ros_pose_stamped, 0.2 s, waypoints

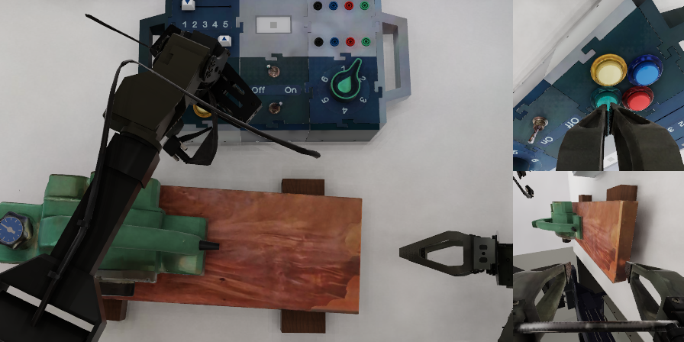R 322 -219 133, 7 92 -39, -2 -39 -92, 69. L 556 33 117, 18 -9 -98, 69 72 6, 0. Camera 295 -14 907, 17 -1 -98, -1 -100 0
right_pose: {position: {x: 0.3218, y: -0.2191, z: 0.1327}, orientation: {x: -0.835, y: 0.027, z: -0.023, w: 0.550}}
right_gripper: {position: 0.0690}
left_pose: {position: {x: 0.5558, y: 0.0328, z: 0.1174}, orientation: {x: 0.375, y: 0.922, z: -0.008, w: 0.099}}
left_gripper: {position: 0.0000}

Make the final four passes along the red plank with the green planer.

right_pose: {position: {x: 0.3224, y: -0.2082, z: 0.1552}, orientation: {x: -0.847, y: -0.034, z: -0.041, w: 0.530}}
right_gripper: {position: 0.0704}
left_pose: {position: {x: 0.5573, y: 0.0361, z: 0.1721}, orientation: {x: 0.395, y: 0.912, z: -0.007, w: 0.108}}
